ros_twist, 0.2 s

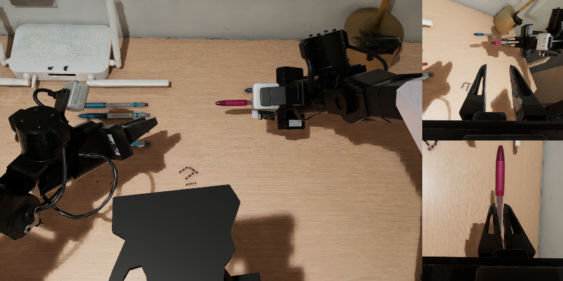R 416 -152 111, 40 59 -70, 89 -7 45, 8. L 356 48 185, 53 -80 -29, -43 -55 72, 30. Camera -11 7 851, 44 -8 -90, -13 -99 3

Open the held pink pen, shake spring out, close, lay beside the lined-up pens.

right_twist: {linear: {x: -0.008, y: 0.008, z: 0.070}, angular: {x: 0.03, y: -0.55, z: 0.34}}
right_gripper: {position: 0.000}
left_twist: {linear: {x: 0.038, y: -0.123, z: -0.017}, angular: {x: -0.19, y: -0.11, z: -0.17}}
left_gripper: {position: 0.030}
